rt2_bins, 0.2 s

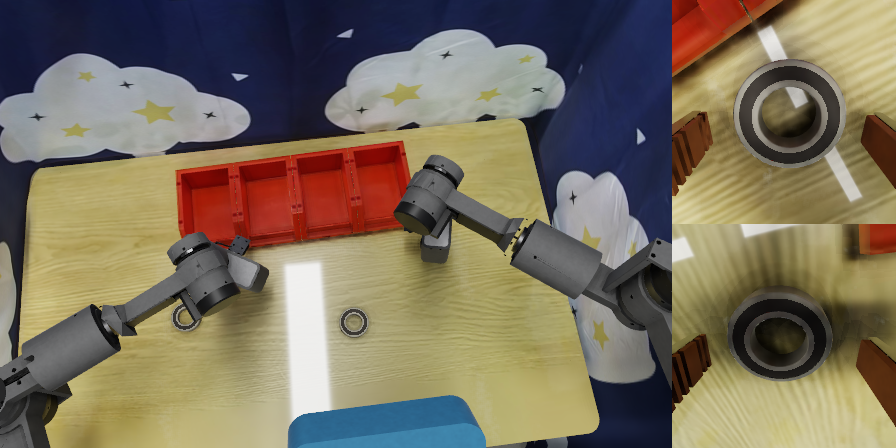R 453 -192 35, -3 -12 -99, 97 -25 0, 68. L 435 181 31, 14 -9 -99, -51 -86 0, 68. Camera 145 35 1051, 33 -4 -94, -12 -99 0

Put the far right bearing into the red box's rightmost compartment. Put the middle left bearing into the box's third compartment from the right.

0 128 128 125 128 128 128 0 129 128 126 128 128 128 0
